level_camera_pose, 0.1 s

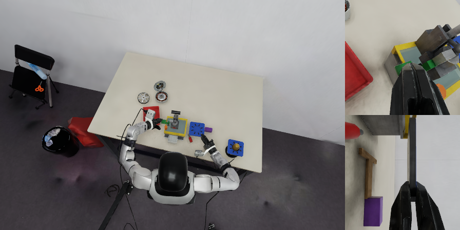R 207 1112 461, -50 -1 87, 0 -100 -2, 7. L -52 1048 540, 68 46 57, 73 -37 -57, 0. Camera 1193, 2 88 48, 100 -2 0
R552778365450499587500400498007 L487762385568546557573463443000

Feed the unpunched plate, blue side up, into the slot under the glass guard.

R551778365451499587500400499000 L487762385568546557574463443000
